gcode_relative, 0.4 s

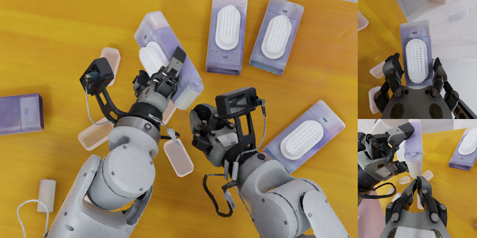R 432 27 148, 57 73 -37, 55 -68 -49, 0. L 502 92 171, 91 -7 -41, 34 -44 83, 82. Camera 215 5 996, 23 5 -97, 22 -98 0

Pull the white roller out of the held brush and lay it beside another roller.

T1 G91 G1 X0.6 Y5.3 Z2.2 A12.8 B-13.8 C-11.4 S41.5
T2 G91 G1 X0.0 Y0.0 Z0.0 A0.0 B0.0 C0.0 S42.9
